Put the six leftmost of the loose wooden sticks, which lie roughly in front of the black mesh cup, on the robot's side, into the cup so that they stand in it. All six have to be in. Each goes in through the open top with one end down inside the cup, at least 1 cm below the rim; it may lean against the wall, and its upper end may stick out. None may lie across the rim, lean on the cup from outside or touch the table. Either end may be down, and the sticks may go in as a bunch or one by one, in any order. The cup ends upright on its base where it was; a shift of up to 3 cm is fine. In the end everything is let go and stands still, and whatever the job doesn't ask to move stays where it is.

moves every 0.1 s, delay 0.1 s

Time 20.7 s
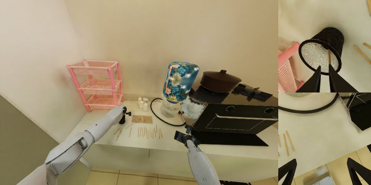C535 R594671332525579556590503456089e583658198 L451688395479591536513539409016e418622278 E500536

L496497483511497488500
L496502474511496487500
L498507468510495486500
L500509465510495485500e493530444
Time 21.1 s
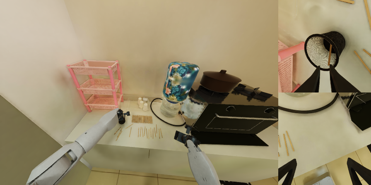C535 R594671332525579556590503456089e583658198 L451685391492586550525550417017e411628265 E500536

L500509464511494484500e498532439
L499514461511492482513e503534434
L499520455511490480513e507535428
L498527451510488478508e513535423
